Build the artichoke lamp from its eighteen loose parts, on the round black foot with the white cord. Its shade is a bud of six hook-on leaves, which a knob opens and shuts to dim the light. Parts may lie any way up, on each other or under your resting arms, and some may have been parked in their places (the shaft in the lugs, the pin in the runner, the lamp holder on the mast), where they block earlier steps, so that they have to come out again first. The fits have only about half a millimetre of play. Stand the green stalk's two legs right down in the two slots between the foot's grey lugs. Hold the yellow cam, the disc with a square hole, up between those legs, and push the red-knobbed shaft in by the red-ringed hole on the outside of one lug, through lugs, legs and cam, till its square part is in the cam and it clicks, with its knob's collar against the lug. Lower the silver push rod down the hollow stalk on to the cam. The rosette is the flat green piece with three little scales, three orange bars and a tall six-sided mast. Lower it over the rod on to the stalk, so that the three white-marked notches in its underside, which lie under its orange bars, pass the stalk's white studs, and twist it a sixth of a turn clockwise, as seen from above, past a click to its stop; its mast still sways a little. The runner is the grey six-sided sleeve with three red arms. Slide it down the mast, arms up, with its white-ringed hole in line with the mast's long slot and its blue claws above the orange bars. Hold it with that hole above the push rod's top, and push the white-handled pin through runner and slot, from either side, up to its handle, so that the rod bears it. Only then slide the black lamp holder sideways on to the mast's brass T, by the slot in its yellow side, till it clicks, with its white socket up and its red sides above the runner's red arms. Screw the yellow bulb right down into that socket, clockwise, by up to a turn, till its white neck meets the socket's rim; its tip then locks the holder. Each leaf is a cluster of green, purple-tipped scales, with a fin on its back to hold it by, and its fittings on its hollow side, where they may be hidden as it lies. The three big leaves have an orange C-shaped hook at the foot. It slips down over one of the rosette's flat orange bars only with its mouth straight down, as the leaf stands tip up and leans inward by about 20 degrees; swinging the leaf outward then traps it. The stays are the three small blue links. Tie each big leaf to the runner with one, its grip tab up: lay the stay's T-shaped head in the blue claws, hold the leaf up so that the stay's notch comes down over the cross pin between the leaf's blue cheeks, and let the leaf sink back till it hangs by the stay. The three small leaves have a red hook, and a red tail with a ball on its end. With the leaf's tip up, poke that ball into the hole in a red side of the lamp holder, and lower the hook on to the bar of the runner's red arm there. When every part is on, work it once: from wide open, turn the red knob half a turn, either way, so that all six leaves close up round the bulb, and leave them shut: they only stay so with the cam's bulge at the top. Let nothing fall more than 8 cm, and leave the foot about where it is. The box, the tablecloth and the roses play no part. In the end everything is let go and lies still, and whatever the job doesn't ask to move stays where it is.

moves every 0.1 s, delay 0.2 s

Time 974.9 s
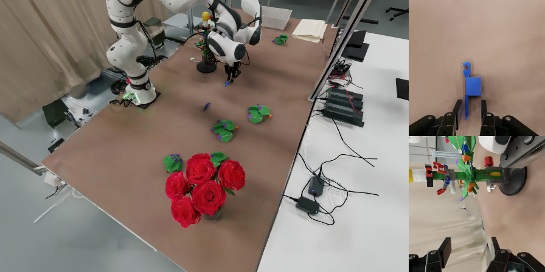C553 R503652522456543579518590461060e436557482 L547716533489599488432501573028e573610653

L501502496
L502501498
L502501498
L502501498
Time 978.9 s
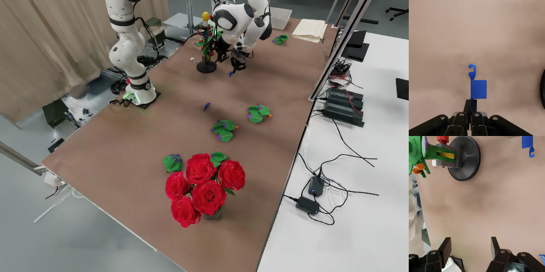C553 R517660517460589521572544446060e434555492 L555705551462592509422463551004e582607661

R571458528480471470500 L502434533509477527497
R565452535483473471472 L504424522504477527497e532477550
R561450540486475473472 L506417515501477527497e529477552
R552449542488477476474 L509415508497479525497
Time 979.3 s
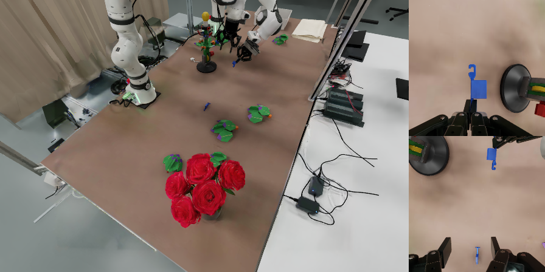C553 R541647526496599486596500473049e431554499 L559683557430572499431433527004e594605674

R546450543490479478491 L510417503495481522497
R538453541492481481500 L510425501493483518497
R533457539493483483500 L509432500493485515497
R526463534494486486500 L506442500493488512497
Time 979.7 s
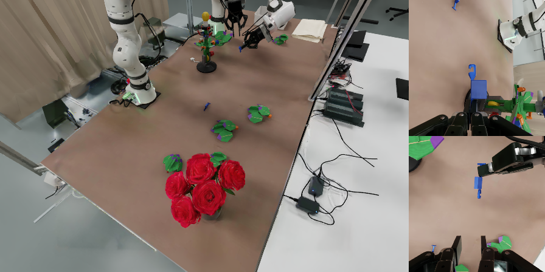C553 R554631539525594477596474497031e429554502 L565658555417551478445419520004e601602686

R522467531495488487500 L505449501494490511497
R521477526497490490500 L502460502495493508497
R520485521497492491500 L501467503496494507497
R518497511499495495500 L499473504496496506497
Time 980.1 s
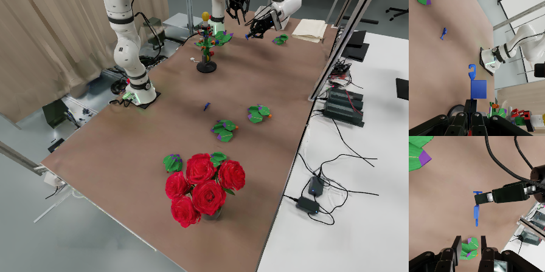C553 R560620549542588477591460513031e428553504 L570643553415539465452415522004e604600693

R515507504 L498476504497497505497e503495515
R512510501 L496483505498498504497e502496512
R511511500 L494490506
R511510499 L492494507
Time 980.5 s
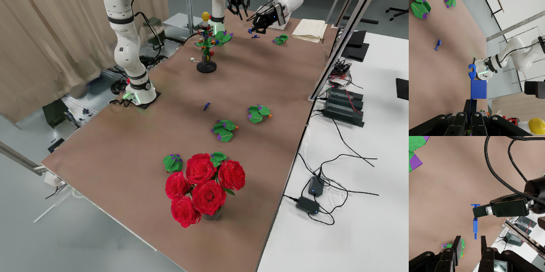C553 R561619551546586477589457517031e428553505 L572637552415534461455413522004e604600696

R510510499 L491496507
R510509499 L492496507
R510509499 L492496508
R510509499 L492496508
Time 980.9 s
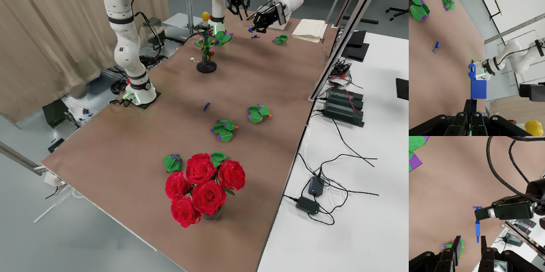C553 R562619551546586477589457517031e428554505 L572637552415534460456413522003e604600696

R510509499 L492496508
R510509499 L493496508
R510508500 L493496508
R508506501 L494497507
R505502503 L495498506
R503498504 L495498505
R502496504 L496498505
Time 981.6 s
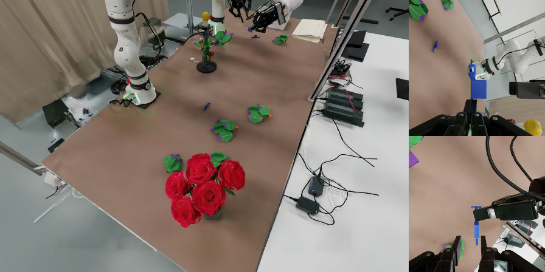C553 R564622550545586477589458516031e430554504 L571636553414533460456413522003e605600697

R502496504 L498499503
R501497504 L500500502
R501497503
R501498503
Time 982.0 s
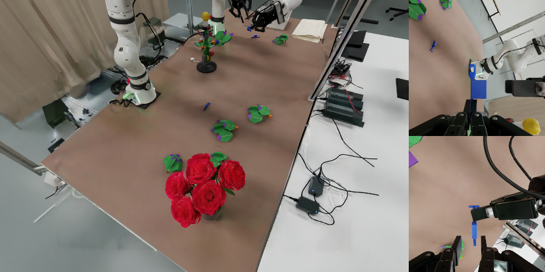C553 R564622550545586478589458516031e430554504 L570636553414533460456413523003e605600698

R501498502
R501499501
hold
hold
R501499502
R501499502
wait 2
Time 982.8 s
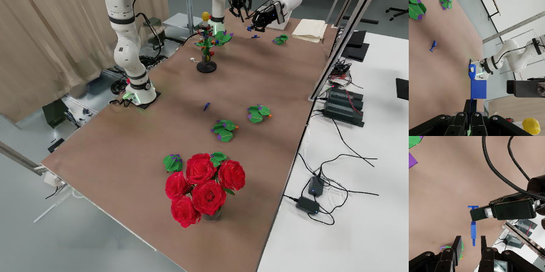C553 R564621551545586478589457516031e430554504 L570636553414533460456413523003e605599698

hold
hold
hold
hold
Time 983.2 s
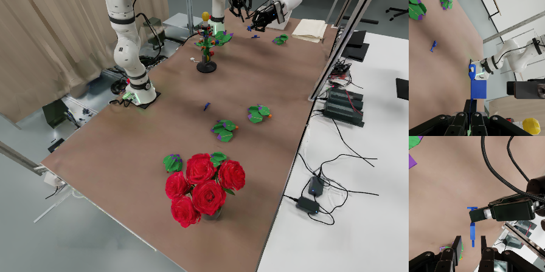C553 R564621551546586478589457516031e431554504 L570635554414533460456413523003e605599698

hold
R503507497
R508515495
R511521494499501500500
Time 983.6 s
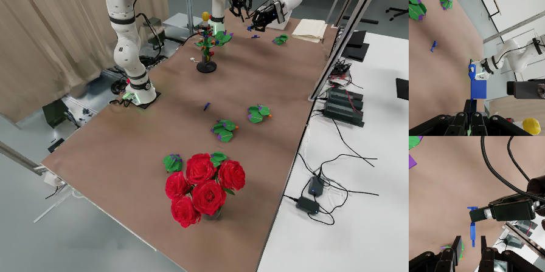C553 R565622551545586478589458516031e432555504 L570635554415533460456413523003e605599698

R512522495
R512519497
R511515499
R510510499
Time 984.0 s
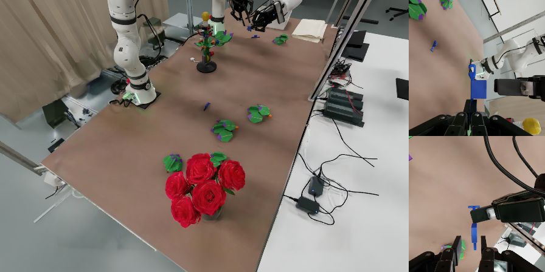C553 R567628549544587475590459515031e434556504 L570636554415533460456413523003e605599698

R509508499
R508507499
R508507499
R508508498
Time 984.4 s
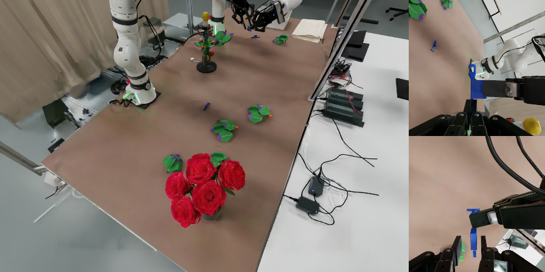C553 R569631548543587476590459515031e437557504 L570636554415533460456413523003e605599698

R507507499
R506504499
R504502500
R504500500
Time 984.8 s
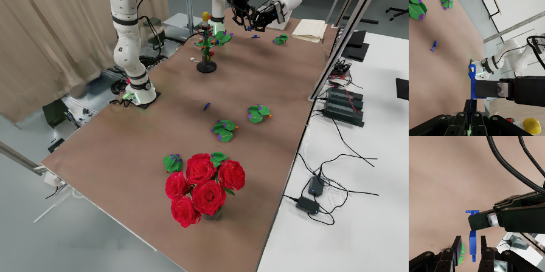C553 R570633548543587476590459515031e438558504 L570636554415533460456413523003e605599698

R503500500
R503500500
R503500500
R503500500
R503500500
R502500500
hold
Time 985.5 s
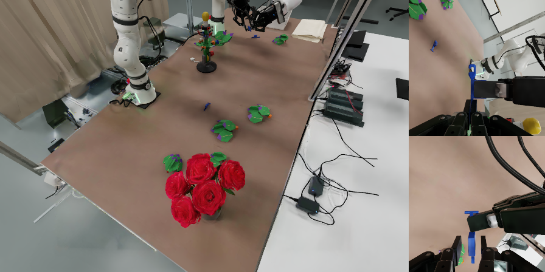C553 R570633548544587476590458515031e438558504 L570636554415533460456413523003e605599698

R499502501
R498502501
R498502501
R497502501
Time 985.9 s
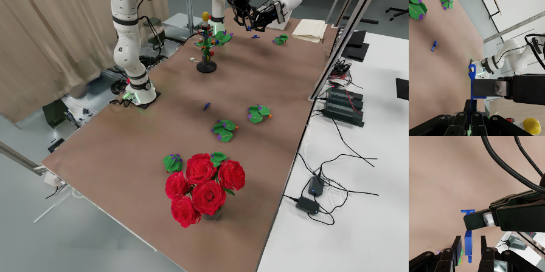C553 R571633548545586477589458515031e438558504 L570636554415534460456413523003e605599698

R497502501
R497502501
R497502501
R497502501
R497501501
R498500500
R498499499
R499499498
R499499498
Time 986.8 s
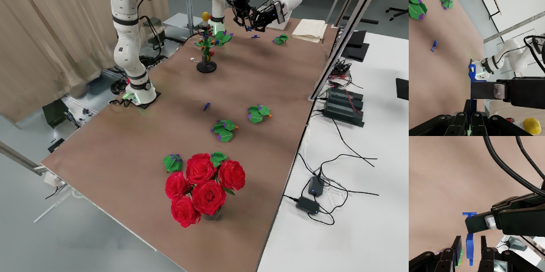C553 R571633548545586477589458515031e438558504 L570636554415534460456413523003e605599698

R499499499
R498499499
R498499499
R498499499
R498499499
R498499499
R498498499
R499498499
R499498499
R499498499
R499498499
R499498499
R499498499
R499498499
R499498499
R499498499
R499498499
R499498499
R499498499
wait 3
R498501499
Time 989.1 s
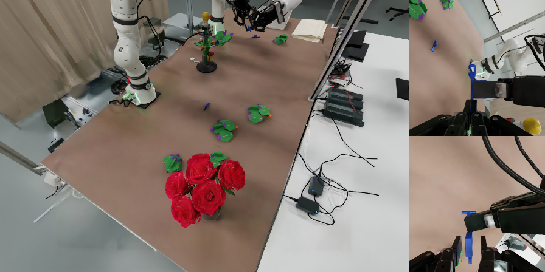C553 R571633548545586477589457515031e438558504 L570636554415534460455413523003e605599698

R498502499
R499501499
R499501500
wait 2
R499500500500500500468
R499500500500500500469
R499500500500500500470
R499500500500500500487
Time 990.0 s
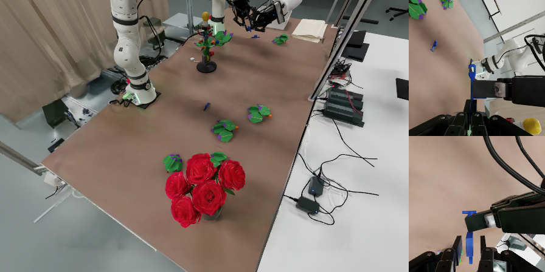C553 R571633548545586477589458515011e437558504 L570636554415534460455413523003e605599698

R499500500500500500491
R499500500500500500491
R499500500500500500491
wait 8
L501500500500500500515
L501500500500500500515
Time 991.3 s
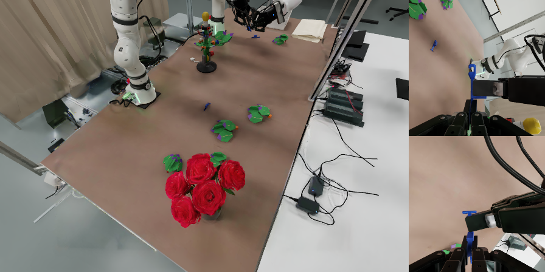C553 R570633548545586476589458515009e437557504 L570636554414534461455413523003e605599698

L501500500500500500515
hold
hold
hold
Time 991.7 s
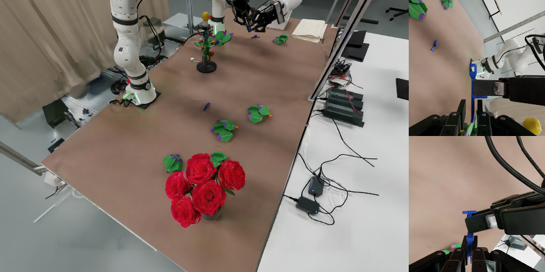C553 R570633548545586476589458515009e437557504 L570636554415534461455413523018e605599698

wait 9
L506497503
L514494507
L513494506
L516494508
L514494508
L513494508
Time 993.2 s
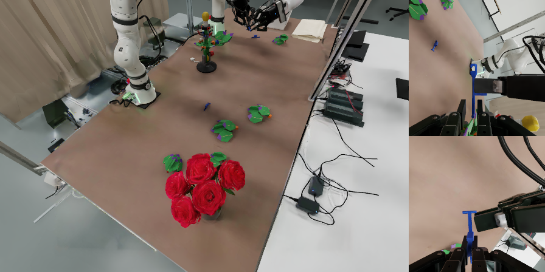C553 R570633548545586476589458515009e437557504 L574634555414534461455413523018e605599699

L509495506
L508496505
L507496504
L507496504
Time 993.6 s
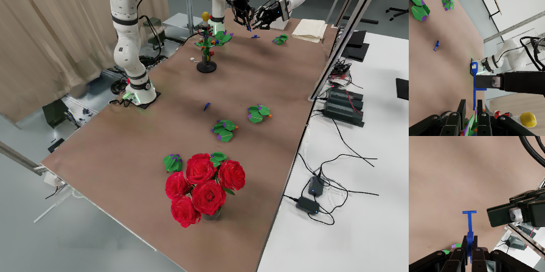C553 R570633548545586476589458515009e437557504 L577633557415534461455413523018e605599700

L508495505
L508495505
L507496505
L505497504
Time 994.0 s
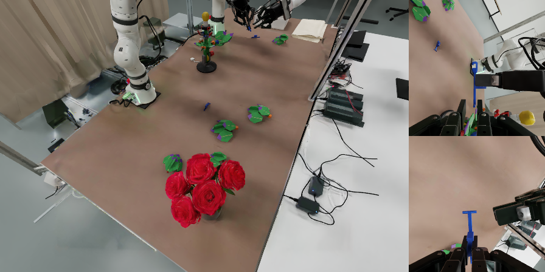C553 R570633548545586476589458515009e437557504 L580632558415534461455414523018e605599700

L502498502
hold
hold
hold
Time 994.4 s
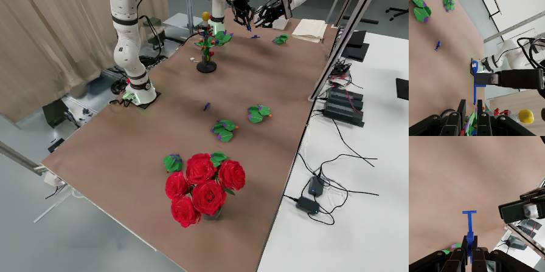C553 R570633547545586476589457515009e437558504 L581632558415534461455413523018e605599701

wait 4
R500506495501502502491
R498511489502504504491
R494523477505509508491
R490533468507514512491
R482544455510521517491
R475552447513526520491
R471558445516529521491
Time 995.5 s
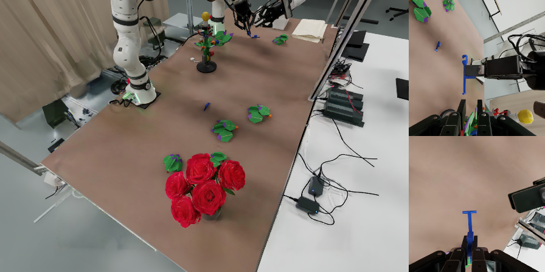C553 R568643536531592478595468497009e440559501 L581631558415534460455413523018e605598701

R468561447517531521491
R471568457515528519491
R475575469513525516491
R481580485509517511491
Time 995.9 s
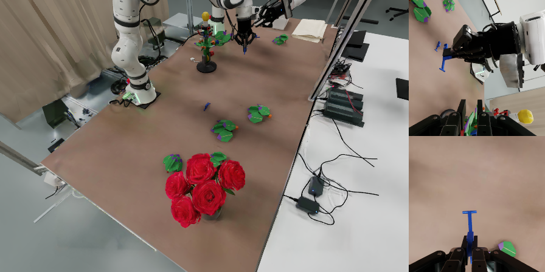C553 R562659520509599487594487468009e445561496 L581631558415534461455413523018e605598701

R488581496507511507491
R491576504505506504491
R491569506503503503491
R492558505
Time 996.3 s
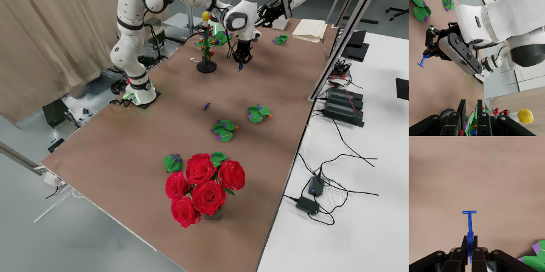C553 R558686515498600495588499453009e453568492 L581632559414534461455413523018e605598701

R492550503
R493541501
R494534500
R495525500
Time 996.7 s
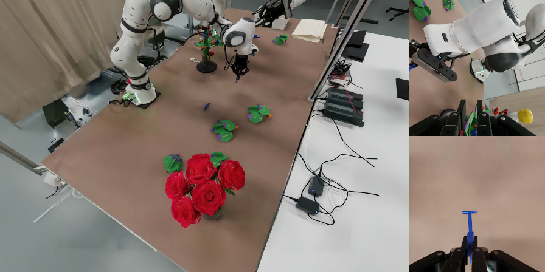C553 R557701516497600497587502452009e459573491 L581632559414534461455413523018e605598701

R496519500497499499491
R497511499497499499491
R497505499497498499491
R497502499497498500491
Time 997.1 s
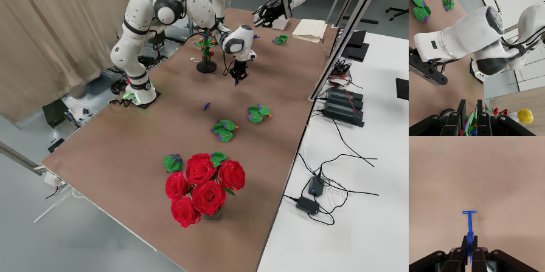C553 R556708516497600497587501451009e462576491 L581632559414534461455413523018e605598701

R496500499497498500491
R496500499
R496500499
R496500499
R496500499
R496500499
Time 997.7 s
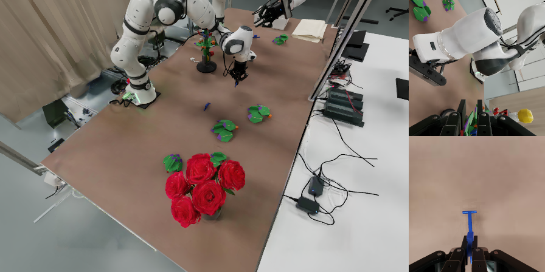C553 R556708516497600497588501452009e462576491 L581632559414534461455413523018e605599701

R496500499
R497499499
R498498498
R498498498
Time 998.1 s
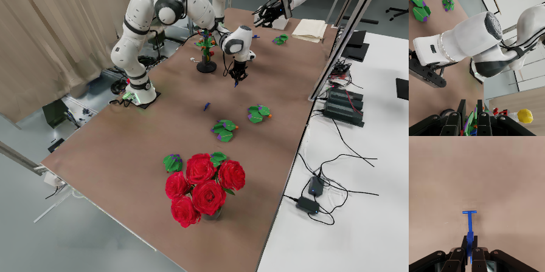C553 R556709516497600495588500453009e462576492 L581632559414534461456413523018e605599701

R498498498
R498498499
R499497499
R499497499
R499497499
R499497499
R499497499
R499497499
R499497499
R499497499
R499498499
R498498499
R498499499
R498500499
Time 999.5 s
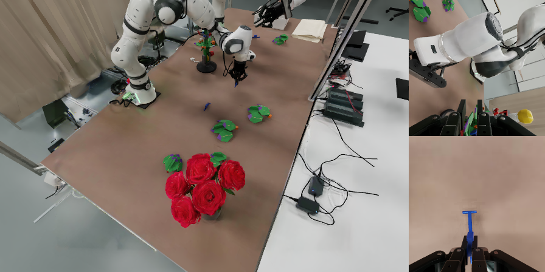C553 R556709516497600495588500453009e462576492 L581632559414534461456413523018e605599701

R498500500
R498500500
R498500500
R498500500
R498500500
R498500500
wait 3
R499505500501501500491
R500510500
R500510500
R502512500
R504514501502501498491
R506516502502501498491
